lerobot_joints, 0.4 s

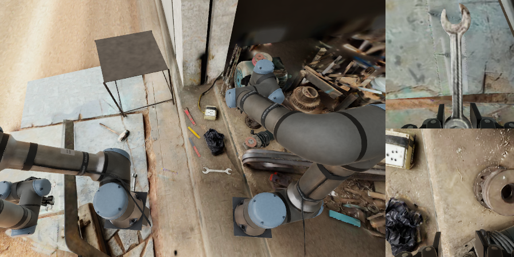R joints -75 -101 -114 -54 90 8, 518 -277 190, 0 0 -100, 12 -99 0, 45. L joints 12 -135 -124 -12 90 90, 31 766 -86, 0 -2 -100, 21 -98 2, 34. Camera -121 -10 1073, 50 1 -87, 5 -100 2
{"right_j1.pos": -74.6, "right_j2.pos": -101.3, "right_j3.pos": -114.5, "right_j4.pos": -54.5, "right_j5.pos": 90.2, "right_j6.pos": 8.0, "right_grip.pos": 51, "left_j1.pos": 12.3, "left_j2.pos": -135.1, "left_j3.pos": -124.2, "left_j4.pos": -11.7, "left_j5.pos": 90.2, "left_j6.pos": 89.5, "left_grip.pos": 39}

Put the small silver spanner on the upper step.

{"right_j1.pos": -74.6, "right_j2.pos": -101.3, "right_j3.pos": -114.5, "right_j4.pos": -54.5, "right_j5.pos": 90.2, "right_j6.pos": 8.0, "right_grip.pos": 50, "left_j1.pos": -5.0, "left_j2.pos": -119.3, "left_j3.pos": -124.7, "left_j4.pos": -27.0, "left_j5.pos": 90.3, "left_j6.pos": 91.6, "left_grip.pos": 0}
